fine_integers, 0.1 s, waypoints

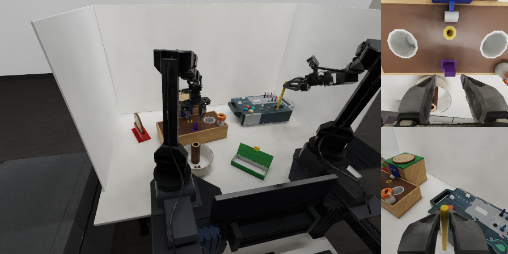R 344 -326 287, 70 59 -40, 65 -76 0, 11. L 340 139 156, 0 -1 -100, 14 -99 1, 45. Camera -402 323 664, 79 -17 -59, -21 -98 0
34404,-32574,28688,-22132,-8086,-14411,1089,33952,13876,15598,31236,2262,18,4547

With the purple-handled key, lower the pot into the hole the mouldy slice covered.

34410,-32591,28694,-22146,-8071,-14416,0,33974,13753,13864,31149,2304,178,4562
